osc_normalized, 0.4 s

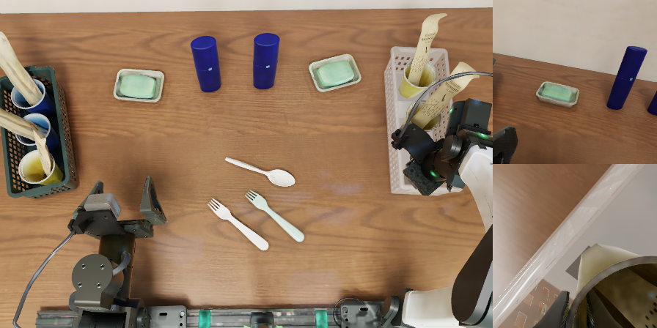R 294 -329 71, 19 2 -98, 61 -79 10, 12. L 240 246 195, 100 -1 -9, 1 -98 19, 92. Camera 41 30 900, 32 0 -95, -2 -100 0

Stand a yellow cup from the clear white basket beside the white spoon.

[0.036, -0.015, 0.072, -0.013, -0.035, 0.000, 0.89, 0.028, 0.054, 0.056, 0.061, 0.105, -0.024, 0.34]
